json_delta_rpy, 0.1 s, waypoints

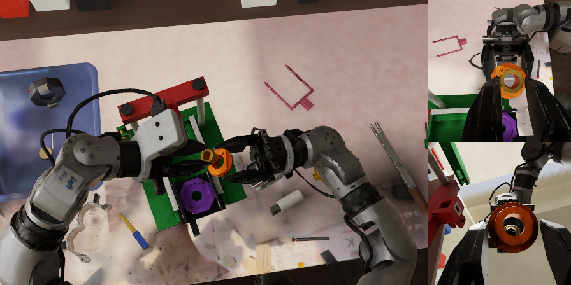R 278 -11 177, -13 95 28, -97 -18 18, 44. L 279 23 226, 8 -86 -49, -97 -18 16, 20. Camera 107 22 899, 27 -3 -96, -9 -100 0

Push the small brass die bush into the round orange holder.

{"right": {"position": {"x": -0.1, "y": -0.5, "z": -0.1}, "rotation": {"roll": 0.2, "pitch": 0.0, "yaw": -0.4}, "grip": 0.00}, "left": {"position": {"x": 0.0, "y": -0.7, "z": -3.3}, "rotation": {"roll": 0.0, "pitch": 0.1, "yaw": 0.0}, "grip": 0.00}}
